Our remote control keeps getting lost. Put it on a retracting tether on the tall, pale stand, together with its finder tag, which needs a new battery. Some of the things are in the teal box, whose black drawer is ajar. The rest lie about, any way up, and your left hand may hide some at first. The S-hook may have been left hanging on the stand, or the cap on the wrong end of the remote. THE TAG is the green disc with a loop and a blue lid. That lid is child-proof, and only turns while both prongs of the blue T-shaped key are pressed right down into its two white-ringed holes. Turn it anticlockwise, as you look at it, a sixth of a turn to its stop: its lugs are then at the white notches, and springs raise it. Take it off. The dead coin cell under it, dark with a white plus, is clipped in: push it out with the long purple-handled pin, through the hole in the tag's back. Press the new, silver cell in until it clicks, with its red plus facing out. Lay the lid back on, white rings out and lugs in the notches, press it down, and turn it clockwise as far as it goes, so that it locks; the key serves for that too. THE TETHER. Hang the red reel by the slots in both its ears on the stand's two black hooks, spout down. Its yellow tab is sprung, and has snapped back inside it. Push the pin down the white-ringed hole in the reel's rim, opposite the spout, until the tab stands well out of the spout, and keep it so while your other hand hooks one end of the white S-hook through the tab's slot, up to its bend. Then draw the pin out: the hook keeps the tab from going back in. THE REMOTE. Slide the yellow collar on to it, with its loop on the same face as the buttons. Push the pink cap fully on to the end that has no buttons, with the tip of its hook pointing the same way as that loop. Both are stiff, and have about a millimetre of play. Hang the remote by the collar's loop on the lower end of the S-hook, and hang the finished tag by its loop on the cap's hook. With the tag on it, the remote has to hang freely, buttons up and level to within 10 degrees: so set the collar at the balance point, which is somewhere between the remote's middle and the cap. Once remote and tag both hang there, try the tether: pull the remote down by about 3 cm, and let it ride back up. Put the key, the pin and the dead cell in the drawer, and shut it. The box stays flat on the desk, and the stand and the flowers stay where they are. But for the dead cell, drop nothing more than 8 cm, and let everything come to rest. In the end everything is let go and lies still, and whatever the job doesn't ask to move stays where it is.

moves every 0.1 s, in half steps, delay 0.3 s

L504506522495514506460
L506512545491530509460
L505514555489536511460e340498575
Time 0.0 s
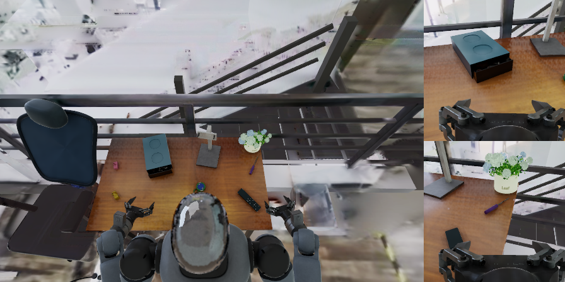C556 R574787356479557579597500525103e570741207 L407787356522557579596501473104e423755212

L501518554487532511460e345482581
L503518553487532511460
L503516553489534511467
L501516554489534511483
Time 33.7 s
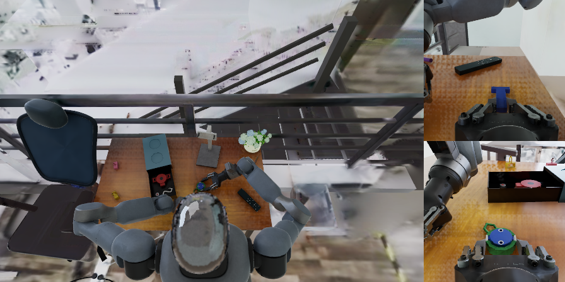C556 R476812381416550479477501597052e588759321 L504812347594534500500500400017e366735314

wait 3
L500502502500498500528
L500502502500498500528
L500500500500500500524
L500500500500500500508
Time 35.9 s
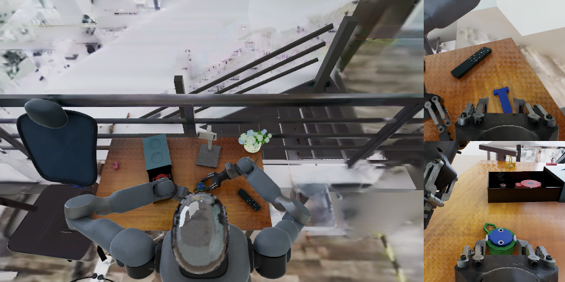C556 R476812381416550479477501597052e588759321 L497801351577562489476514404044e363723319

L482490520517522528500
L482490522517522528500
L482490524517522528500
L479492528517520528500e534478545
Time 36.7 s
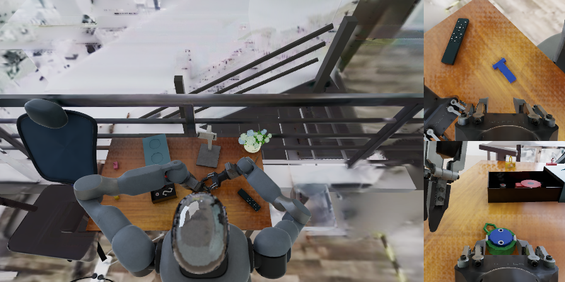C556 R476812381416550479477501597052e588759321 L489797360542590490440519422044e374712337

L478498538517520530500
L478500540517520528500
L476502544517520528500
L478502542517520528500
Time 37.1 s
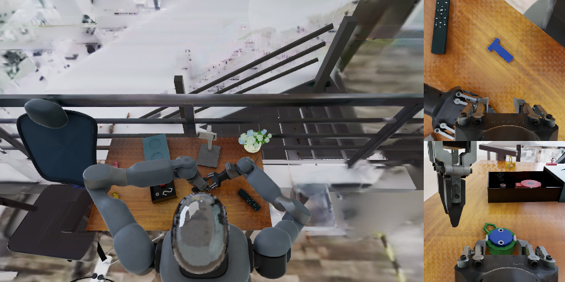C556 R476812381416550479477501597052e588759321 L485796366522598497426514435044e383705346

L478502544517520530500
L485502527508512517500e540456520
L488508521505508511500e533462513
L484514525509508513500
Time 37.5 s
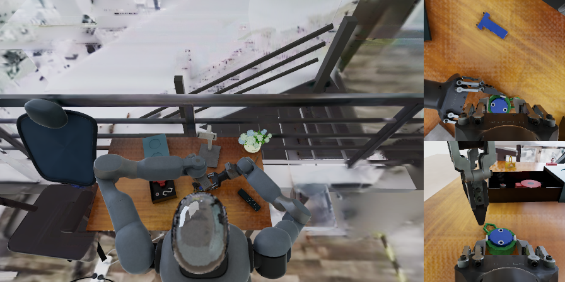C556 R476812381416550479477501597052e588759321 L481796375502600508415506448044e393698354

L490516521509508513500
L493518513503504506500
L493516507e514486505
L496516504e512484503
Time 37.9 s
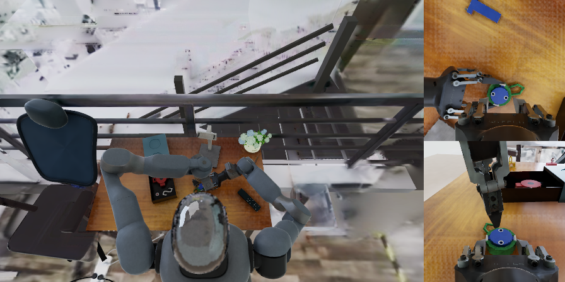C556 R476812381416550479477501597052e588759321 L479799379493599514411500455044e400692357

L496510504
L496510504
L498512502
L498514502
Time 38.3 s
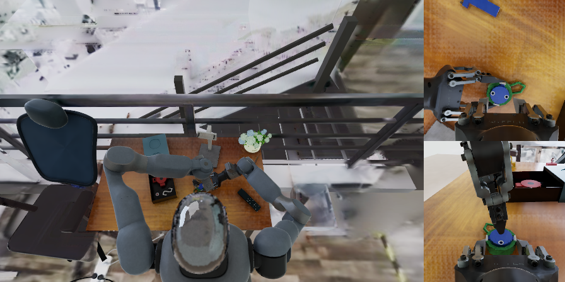C556 R476812381416550479477501597052e588759321 L479801381492599515410499456044e403690358

L498510502
L498504502e508492503
Le508490503
hold
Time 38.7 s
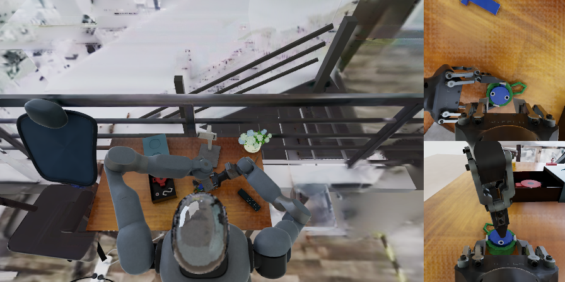C556 R476812381416550479477501597052e588759321 L478803381492599515410499455044e403691358

hold
hold
hold
hold
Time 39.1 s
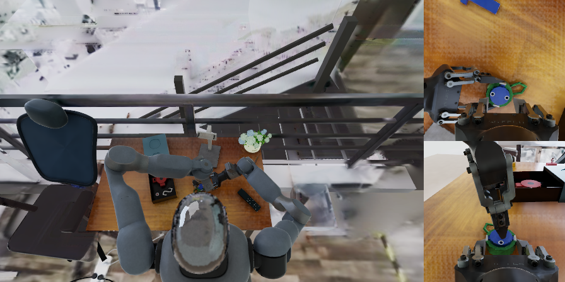C556 R476812381416550479477501597052e588759321 L478804381491599515410499455044e404690358

L500508500
L500514500
L500516500
L500510500
L500508502
L500510502
L500514500
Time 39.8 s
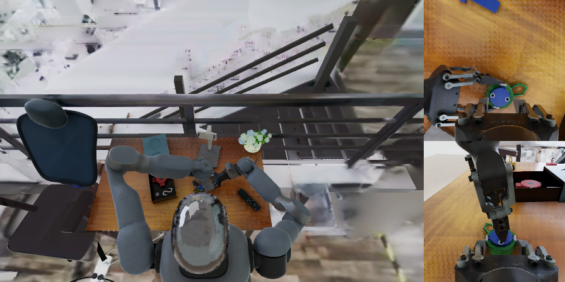C556 R476812381416550479477501597052e588759321 L478806381491599515410499456044e404691359

L500514500
L500508500
hold
hold
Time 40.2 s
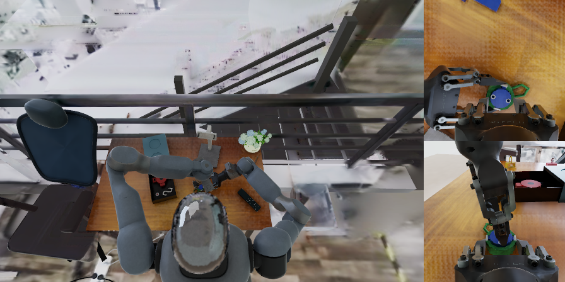C556 R476812381416550479477501597052e588759321 L478808382491599515410499456044e405692359

hold
L500500500502500502460
L500500500502500500460
L498500500500500500464
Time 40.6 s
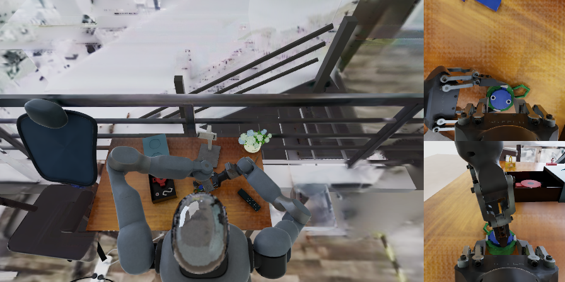C556 R476812381416550479477501597052e588759321 L478809382491599515410499456044e405692359

L498500500500500500464
L498500498500500500464
hold
hold
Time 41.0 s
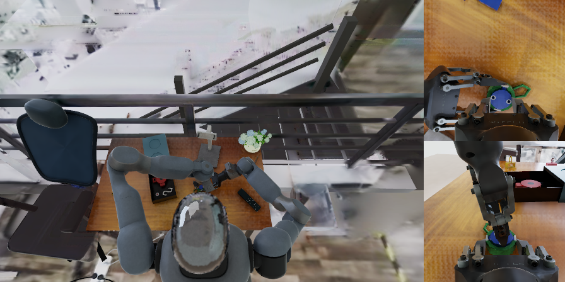C556 R476812381416550479477501597052e588759321 L478809382491598516410499455037e405692359

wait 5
R500500500500500500515
R500500500500500500515
R500500500500500500513
R500500500500500500505
hold
hold
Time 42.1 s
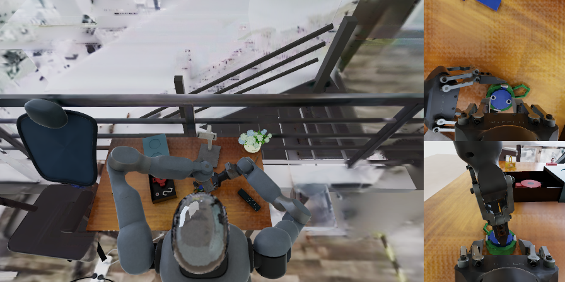C556 R476812381416550479477501597063e588759321 L478809382491598516410499456037e405692359

hold
L500494500
L500486500
L485466511
L474450524500498500490
L458466538
L450490541500496498490
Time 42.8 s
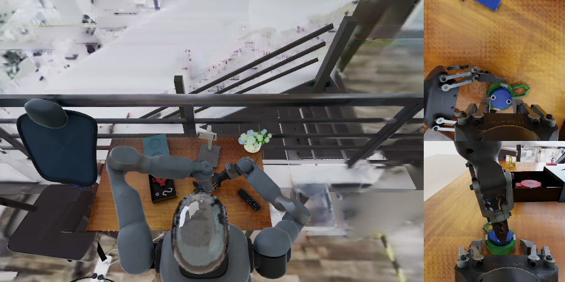C556 R476812381416550479477501597065e588759321 L477807382491598515410498455037e404691359

L439504544500494498490
Re507490507 L439506548502494498490
Re507490507 L445506545
L452506538500496500490
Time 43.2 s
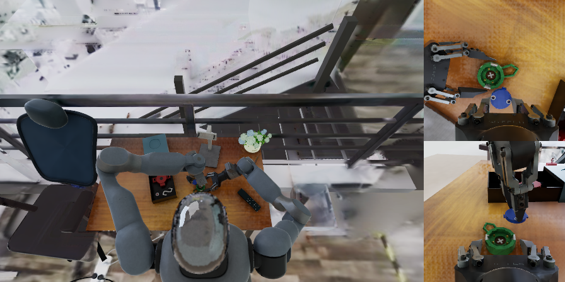C556 R476812381416550479477501597065e588759321 L470802387491599514411499454037e398688355

L465504531
L480514520
L493522509e494522499
L498524504e496526502
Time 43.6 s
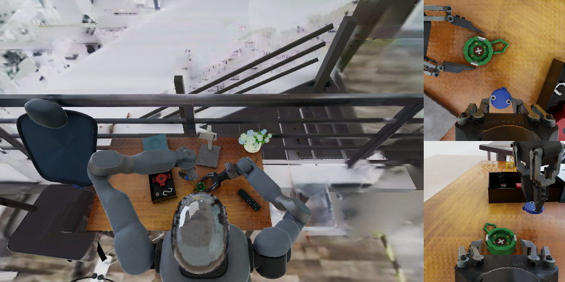C556 R475812381416550479476501597065e588758322 L458804395491599514413499451037e391688352

L500518502
L500514504
L501512506
L500508504
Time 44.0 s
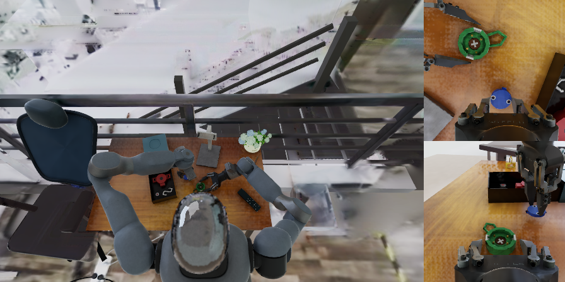C556 R476812381416550479476501597065e589758322 L456808397491599515413499451037e390691351

L502508504
L502510504
Re506492505 L502512502
Re506492505 L502508502
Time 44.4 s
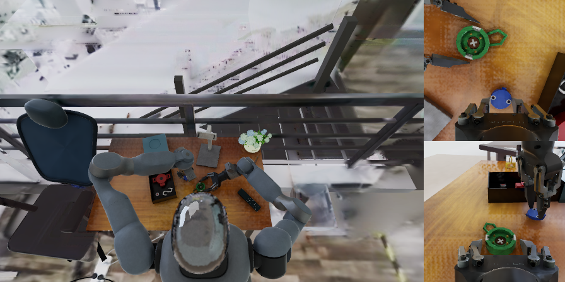C556 R476812381416550479476501597065e589758322 L455810397491599515413499451037e390693351

L502502502
L502500504
L502500504
L502500504
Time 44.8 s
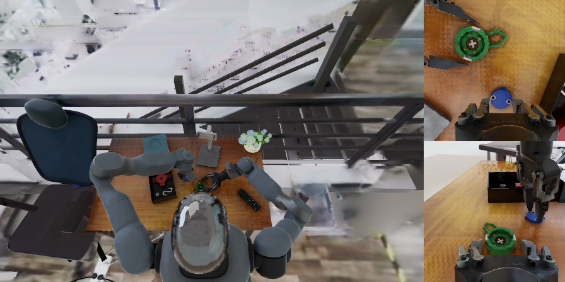C556 R476812381416550479477501597065e589757323 L456812397491599514413499451037e390694352

L502500504
L502500504
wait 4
L500498500500498500540
L500498500500498500540
L500500500500500500540
L500500500500500500529
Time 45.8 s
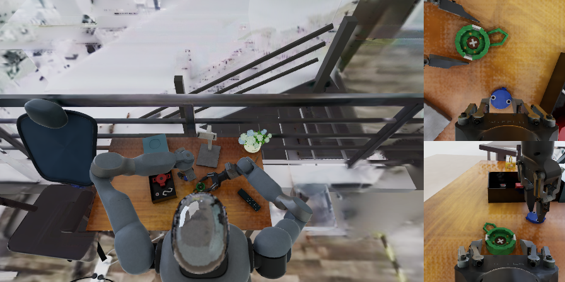C556 R476812381416550479476501597065e589757323 L456812397491599515413499451038e390694352

L500500500500500500515
L500500500500500500507
hold
hold
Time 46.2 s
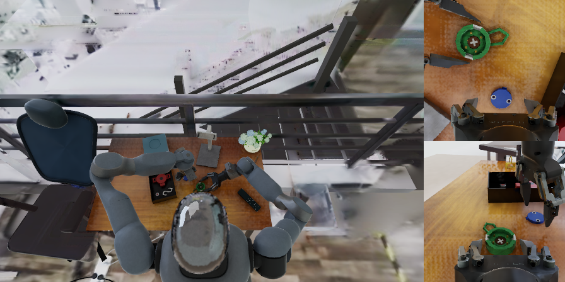C556 R476812381416550479476501597065e589757323 L456812397491598515413500450084e390694352

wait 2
R506466501500506498500 L494462497500496498500
R512434503498510498500 L490426497499492494500
R525446508498522498500 L480428500497480488500
R537478512496532498500 L470452495494470483500
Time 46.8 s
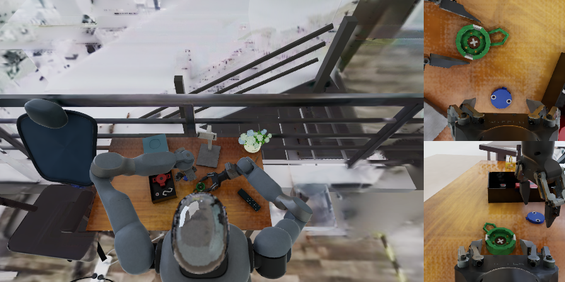C556 R476812381416551480477501597065e590756322 L455811397491599514413499450088e389693351

R546500504494536495500 L459468490492466483500
R544502504494536495500 L462468494494468481500
R540498504494534497500 L465476493494468481500e447516449
R542500506492534495500e528500434 L462480494494466481500
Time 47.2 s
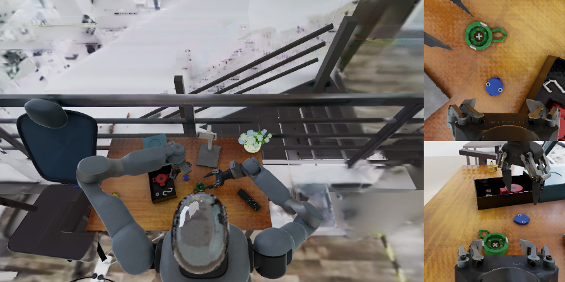C556 R482804384415552495496504600065e599753315 L450800397498599510423505436088e381690344

R544500506492536495500e524500436 L463488488492466481500
R542496506494536497500 L463490492492466481500
R544500504494536495500 L462494494492468483500
R542500506494536495500 L460496496494466483500
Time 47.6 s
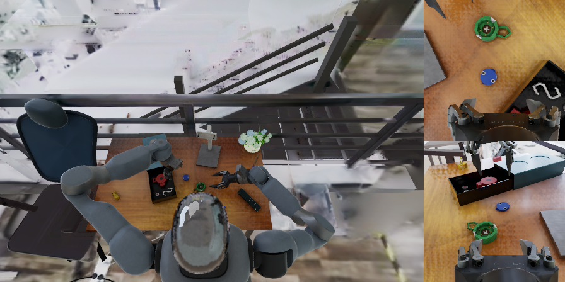C556 R492804387418556515523508597065e606752302 L442795395510599506442511419088e370692334

R542500506494536495500 L462500496494466481500
R542500506494536495500 L460504494492466481500
R542500506494536495500e513488467 L460508494492466481500
R542500506492534497500e515486473 L460510496494466483500e475526449
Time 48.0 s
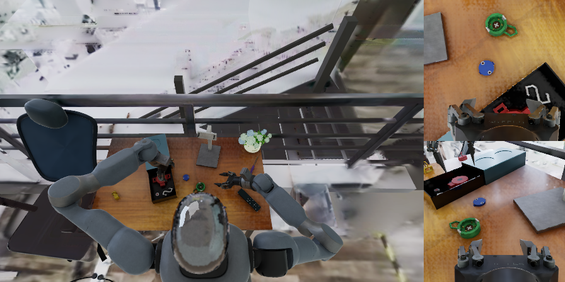C556 R501804390427559535549510586065e610751291 L435794394522597504464512407088e362695324

R544502506492534495500 L458514496492466483500e477528450
R541502508494536495500 L460518494492466481500
R538500506494536497500e500502482 L458524494492466481500
R540500506494536497500e503498492 L458528494492466483500
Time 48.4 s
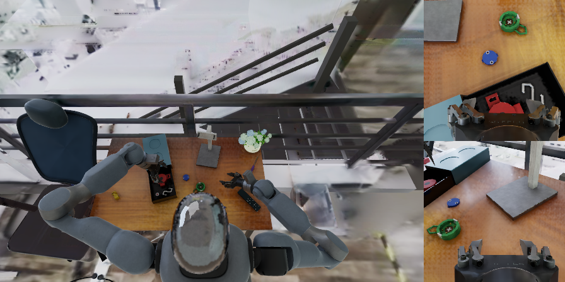C556 R511804393441563550571512569065e612750284 L427795393534594506489510401088e357699313

R543500508495534493500 L458530496494466483500
R539500508494534495500 L458530494494466481500
R539498510494536497500 L475520494495480489500
R541500508494538497500e485518509 L488508497498494498500
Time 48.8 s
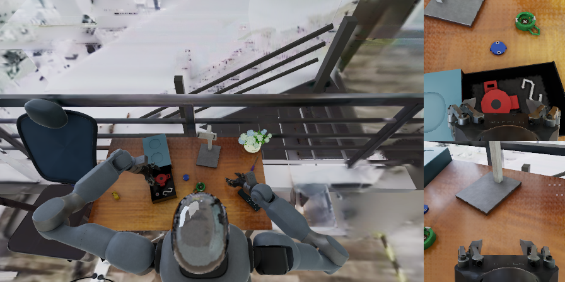C556 R520805395456567561586511550065e611751281 L420799391543590509512505401088e354702306

R539500510494536497500e490512519
R543498512495534493500
R541496514494536495500
R539496514494536497500e473524528
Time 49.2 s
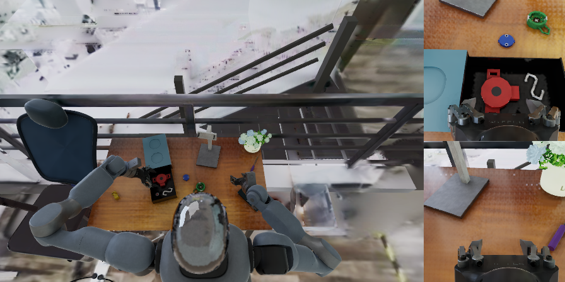C556 R531805398479571567597510520065e605758279 L415804390548587513527500404088e352703301

R543498514494536497500e482512538
R547500517495536493500
R523502510498520498500
R517502508498518500500e501494532
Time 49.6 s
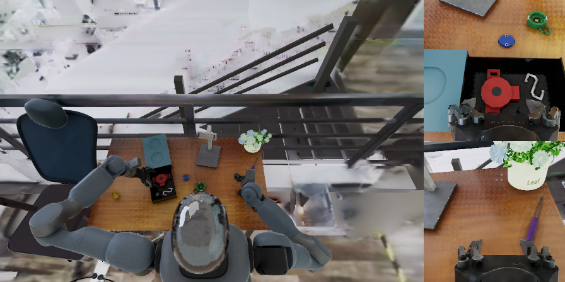C556 R540805400499575567600507494065e600763283 L415804390548587514527500404088e352703301

R531502507496524496500e504488543
R529498511496522496500
R513500507498512498500
R512502505498510500500
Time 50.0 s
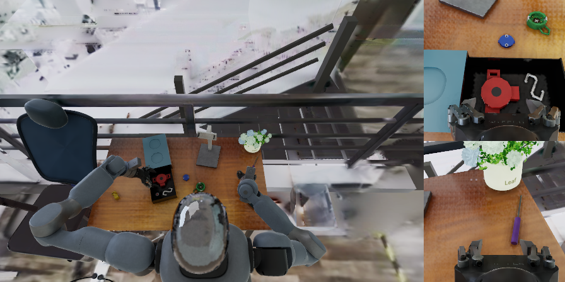C556 R545805401511576564597505477065e597765288 L415804390548587514527500404088e352703301

R516500506498512500500e507488527
R516500506498512498500e511484529
R517498508498510496500
R512502505498508498500
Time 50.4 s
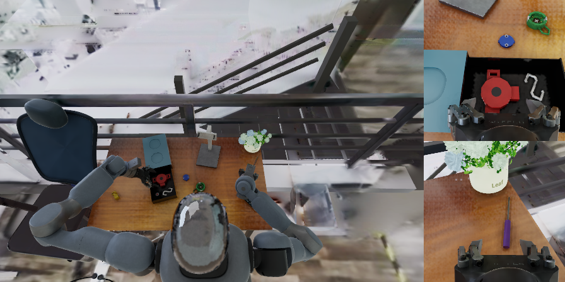C556 R550805402520577560594503465065e595766294 L415803390548586514527500404088e352703301

R512502505498510500500
R514502503498510500500
R510500503498506498500e542446540
R508496505e526466525
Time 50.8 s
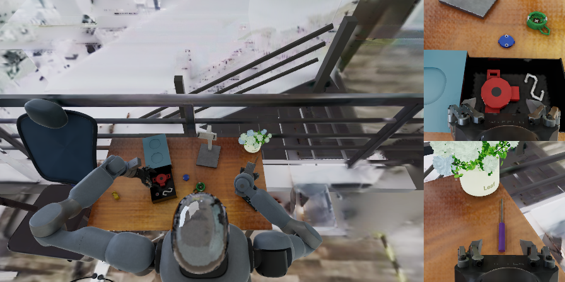C556 R552805403526577558591501458065e596763299 L415803390548586514527500404088e352703301

R505494507e496504496
Re486524483
Re486524481
Re486524481
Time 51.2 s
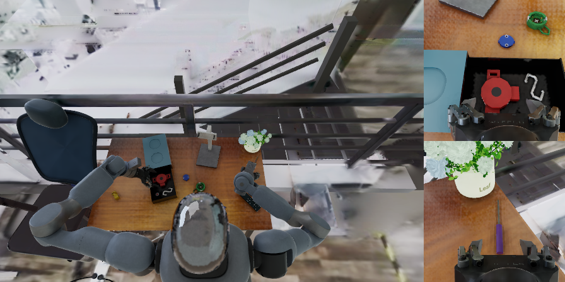C556 R554805404528578557590501455065e603754306 L415803390548586514527500404088e352703301

R505514509500500500462e509484513 L510514503
R507524515500500500462e509482513 L518524506
R511522515500498498472 L520526502498502500500
R507518513500498500490 L510524501
